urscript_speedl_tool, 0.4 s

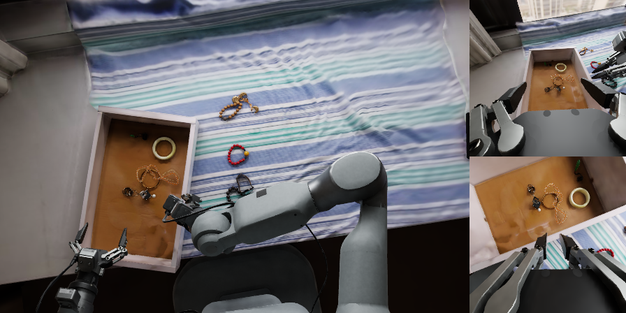R -167 1193 -33, -34 91 23, 49 -4 87, 27. L -351 1084 -94, 11 59 80, 99 -1 -13, 100. Camera 1328, 0 100 8, 100 0 0

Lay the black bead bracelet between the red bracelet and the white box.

speedl(in_tool([-0.259, 0.102, -0.016, -0.08, -0.11, 0.38]), a=5) # right
rq_move(186) # right
speedl(in_tool([0.000, 0.000, 0.000, 0.00, 0.00, 0.00]), a=5) # left
rq_move(0) # left
